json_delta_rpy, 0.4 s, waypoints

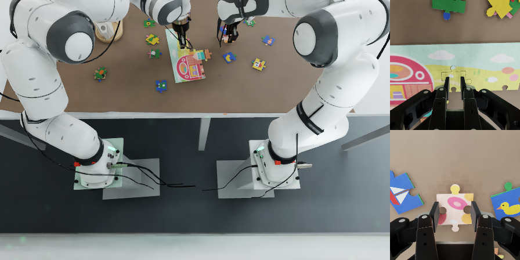R 534 -204 40, 1 2 -100, -99 -13 -2, 45. L 497 22 29, 2 -1 -100, 98 17 1, 22. Camera -250 -27 913, 33 -1 -94, 0 -100 1

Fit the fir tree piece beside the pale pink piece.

{"right": {"position": {"x": -3.5, "y": 70.4, "z": 1.8}, "rotation": {"roll": 4.4, "pitch": 0.8, "yaw": 1.4}, "grip": 0.39}, "left": {"position": {"x": 12.2, "y": 26.9, "z": 15.4}, "rotation": {"roll": 0.6, "pitch": 0.9, "yaw": -8.2}, "grip": 0.43}}
